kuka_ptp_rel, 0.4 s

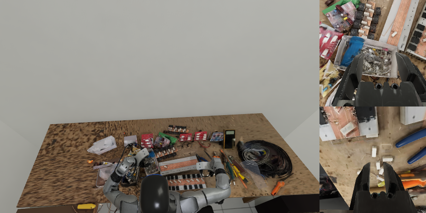R joints -34 -81 59 23 8 -4 62, 216 -359 54, -1 -1 -100, 99 -12 -1, 22. L joints -41 53 -17 -27 -46 75 -35, 286 65 155, 34 -65 -67, -88 -48 2, 54. Camera -129 -13 1134, 68 -2 -74, -5 -100 -2

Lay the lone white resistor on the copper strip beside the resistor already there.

R: PTP_REL {A1 0.31, A2 1.28, A3 0.44, A4 1.04, A5 -0.59, A6 -0.31, A7 -0.96}
R: GRIP(23.2)
L: GRIP(55.1)
